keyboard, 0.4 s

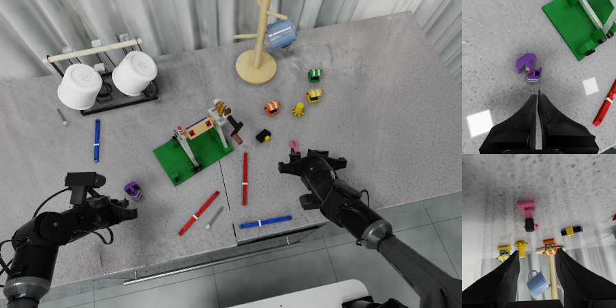R 173 696 301, -13 64 75, -99 -6 -12, 40. L -262 688 166, 25 87 43, 97 -25 -6, 0. Camera 759, -1 92 40, 100 1 0

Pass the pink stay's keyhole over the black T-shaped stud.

R> a1
